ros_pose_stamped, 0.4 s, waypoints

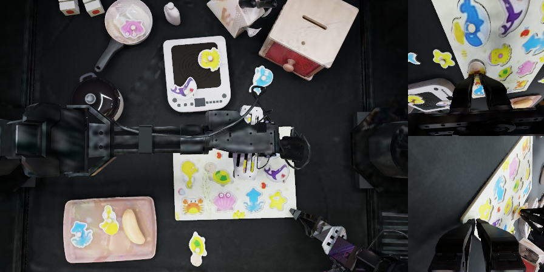R -152 -228 24, 39 63 -68, 36 57 74, 0. L 11 -86 36, 0 10 -100, -99 11 1, 9. Camera -12 3 677, 7 -2 -100, 1 -100 2
right_pose: {position: {x: -0.1521, y: -0.2284, z: 0.0238}, orientation: {x: 0.254, y: 0.879, z: 0.388, w: 0.108}}
right_gripper: {position: 0.0000}
left_pose: {position: {x: 0.0115, y: -0.0855, z: 0.0363}, orientation: {x: -0.666, y: 0.744, z: 0.036, w: 0.034}}
left_gripper: {position: 0.0093}

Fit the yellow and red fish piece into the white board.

right_pose: {position: {x: -0.1490, y: -0.2334, z: 0.0160}, orientation: {x: 0.256, y: 0.883, z: 0.375, w: 0.115}}
left_pose: {position: {x: 0.0115, y: -0.0868, z: 0.0290}, orientation: {x: -0.667, y: 0.743, z: 0.038, w: 0.036}}
left_gripper: {position: 0.0000}
